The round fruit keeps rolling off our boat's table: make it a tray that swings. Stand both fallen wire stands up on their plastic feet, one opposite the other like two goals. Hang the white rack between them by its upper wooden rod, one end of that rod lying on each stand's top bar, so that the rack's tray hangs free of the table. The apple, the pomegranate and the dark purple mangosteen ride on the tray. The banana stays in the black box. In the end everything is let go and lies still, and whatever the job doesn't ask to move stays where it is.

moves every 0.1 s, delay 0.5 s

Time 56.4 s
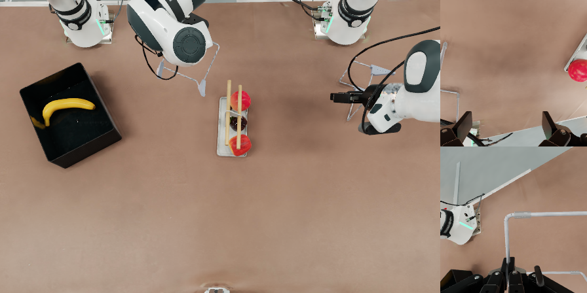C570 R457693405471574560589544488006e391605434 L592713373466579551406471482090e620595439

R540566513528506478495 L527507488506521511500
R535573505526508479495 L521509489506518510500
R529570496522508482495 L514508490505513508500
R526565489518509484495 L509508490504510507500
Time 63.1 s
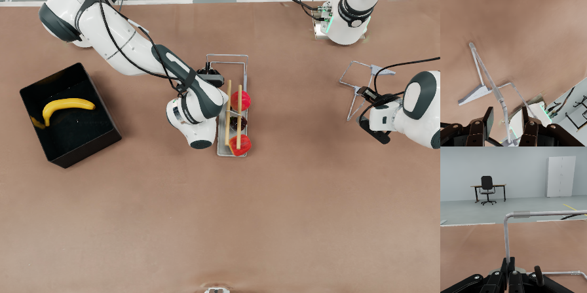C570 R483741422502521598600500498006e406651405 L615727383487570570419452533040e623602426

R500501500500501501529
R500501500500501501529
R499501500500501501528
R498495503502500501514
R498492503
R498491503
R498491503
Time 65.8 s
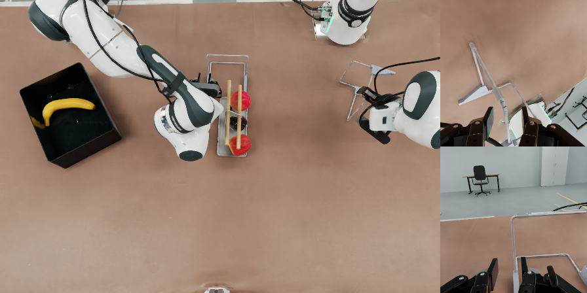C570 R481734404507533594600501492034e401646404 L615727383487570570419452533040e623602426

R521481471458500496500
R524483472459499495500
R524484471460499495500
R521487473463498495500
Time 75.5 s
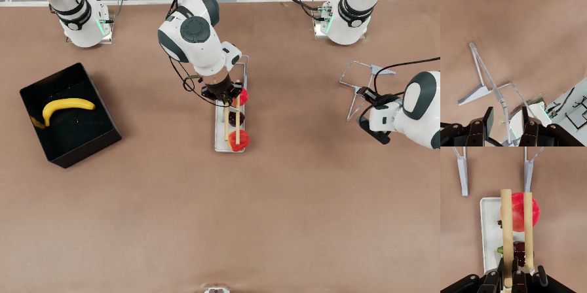C570 R502726375520598502598480500014e399610434 L615727383487570570419452533041e623602425

R505488507498504511490
R506492502498503509490
R507495499498503507490
R508499495497503505490
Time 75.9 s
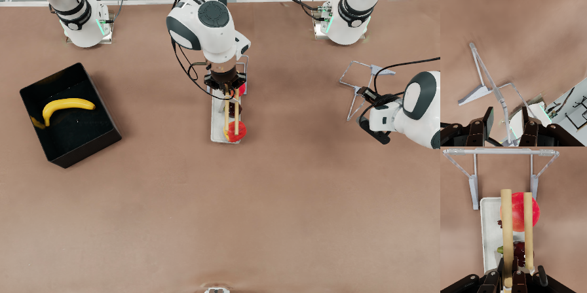C570 R502723382508600503600492499014e400609436 L615727383487570570419452533041e623602425

R508501492497503503490
R508502492497503503490
R508502492498503502490
R509501492498503502490
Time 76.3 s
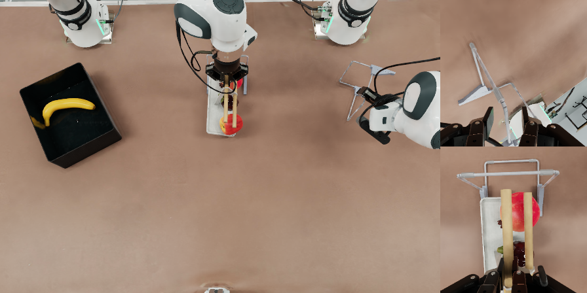C570 R501719387499600503600501499014e402609438 L615727383487570570419452533041e623602425

R509501493498503502490
R509500494498502502490
R508500495
R506499497
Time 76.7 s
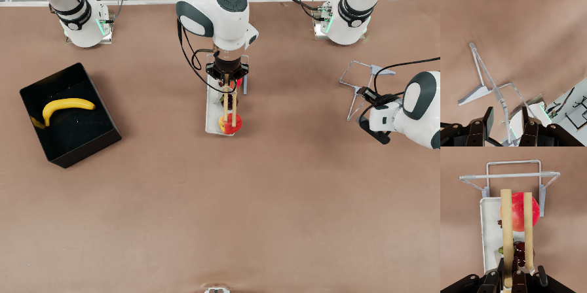C570 R501719387497600503600503499014e402610438 L615727383487570570419452533041e623602425

R503498497
R499497498
R498498499
R497498501
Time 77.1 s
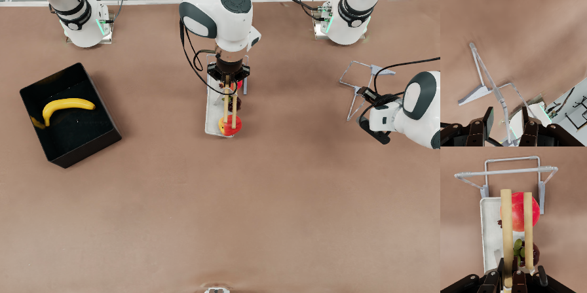C570 R502719386495600502600505497014e404611438 L615727383487570570419452533041e623602425

R497499502
R498499502
R498499502
R498499502
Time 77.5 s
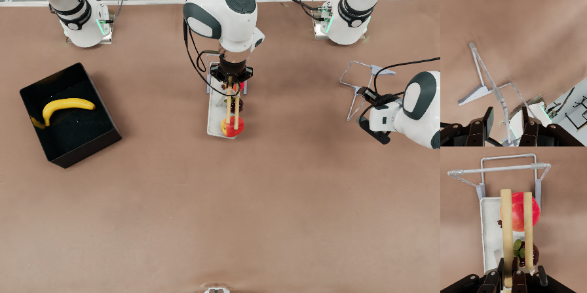C570 R503719385495600501600505496014e406613438 L615727383487570570419452533041e623602425

R498499502
R498499502
R498499502
R498499502
R498499502
R498499502
R498499502
R498499501
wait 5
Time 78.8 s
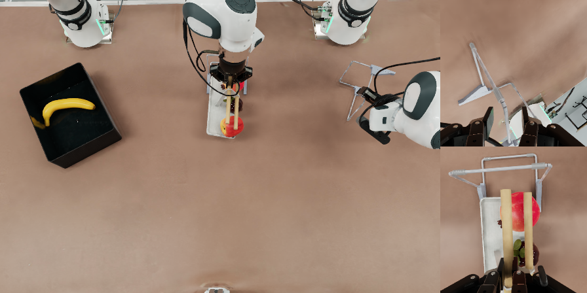C570 R503719386495600501600505496014e406613438 L615727383487570570419452533041e623602425

hold
hold
hold
R502501502 L500500500500499500460
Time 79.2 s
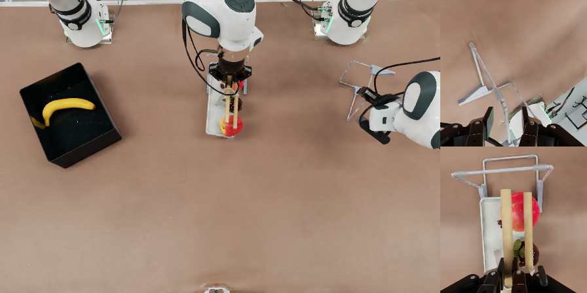C570 R502719386495600501600505496014e405612438 L615727383487570570419452533041e623602425

R502501505 L500500500500499500460
R502501510 L500500500500499500460
R502501514499499499490 L500500500500500500474
R502500516 L500500500500500500489
R502499518499499500490 L500500500500500500495
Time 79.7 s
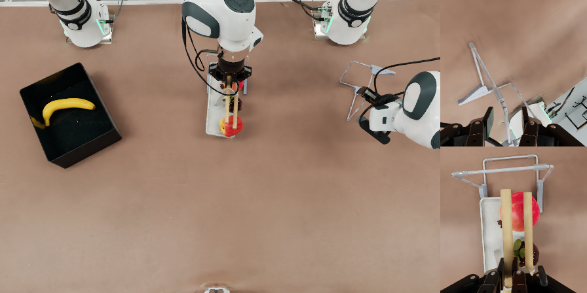C570 R502719386495600501600505496014e405612438 L615727383487570570419452533040e623602425

R501499519 L500493500500500500495
R501499519 L500486500500500500495
R501499518 L496468498499501502495
R502499517498501500490 L493452495498502504495
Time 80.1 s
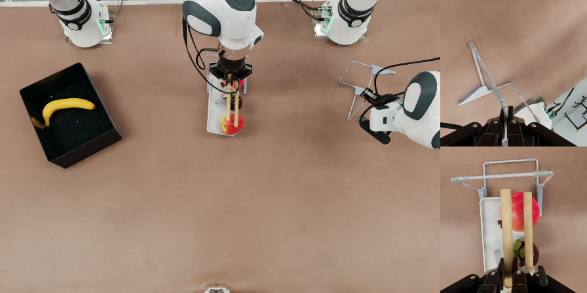C570 R503719388495600502600505498014e405612439 L616727383487570570419452532006e623602425

R502499514 L481446488494505511495
R501499511 L471447481491508517495
R501499507 L458455474487511523495
R501499503 L450464469485513526495
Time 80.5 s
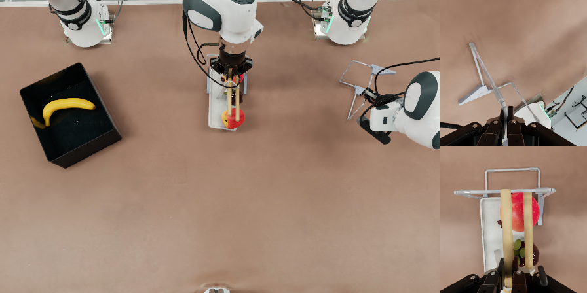C570 R503719394495600502600505500014e404610440 L616726383487569571419451532006e623602426

L445473465484514527495
L442480462484515526495
L440487458483515525495
L438493454482514525495
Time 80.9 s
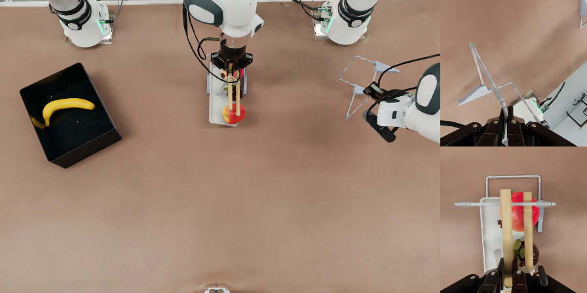C570 R503719398494600501600506502014e404609442 L610713378482571568427444538006e622600430

L436500451482514524495
L435504450482514524495
L433508451482515523495
R499500498 L431510452482515523495
